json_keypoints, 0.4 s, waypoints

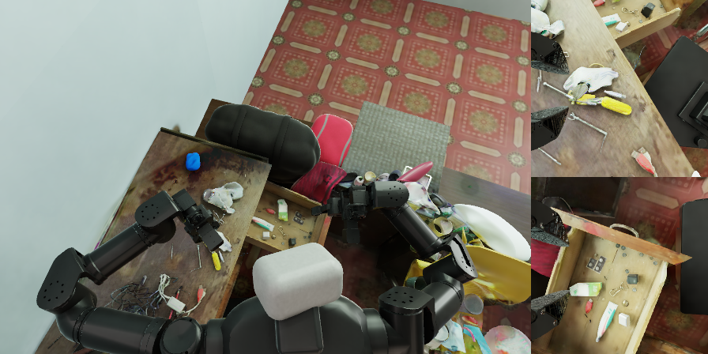R 404 -174 34, 16 29 -94, 1 95 30, 58. L 329 243 114, -8 -6 -100, -58 82 0, 41. Camera 31 53 1198, 42 -2 -91, -6 -100 -1
{"right": {"points": [384.9, -209.4, 147.2, 403.5, -211.3, 22.4, 404.0, -137.1, 45.5]}, "left": {"points": [338.0, 249.8, 233.8, 311.0, 267.5, 114.2, 346.3, 217.8, 114.4]}}

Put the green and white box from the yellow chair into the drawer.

{"right": {"points": [379.3, -215.6, 151.2, 397.7, -218.1, 26.3, 398.3, -143.0, 49.6]}, "left": {"points": [337.9, 249.6, 233.8, 310.6, 267.6, 114.3, 346.5, 217.3, 114.5]}}
